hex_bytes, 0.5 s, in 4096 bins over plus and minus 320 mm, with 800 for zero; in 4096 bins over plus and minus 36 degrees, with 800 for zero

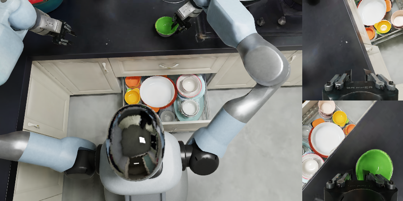R 115 823 629, -26 95 16, -64 -30 71, 25. L -335 750 529, 20 92 33, -28 38 -88, 30. Camera 1645, 0 95 31, 100 0 0

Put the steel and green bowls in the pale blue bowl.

7FF8008318017FB7EDFFF800800800800800800B61
